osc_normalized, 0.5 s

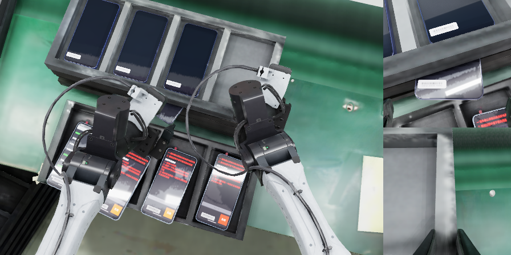R 409 -210 183, 67 -31 -67, -39 -92 3, 18. L 387 34 176, 54 -45 -71, -65 -76 0, 98. Camera 115 -22 1134, 24 -3 -97, -11 -99 0

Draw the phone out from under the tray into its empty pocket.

[0.095, -0.011, 0.295, -0.157, 0.055, 0.043, 1.00, 0.000, 0.000, 0.000, 0.000, 0.000, 0.000, -1.00]
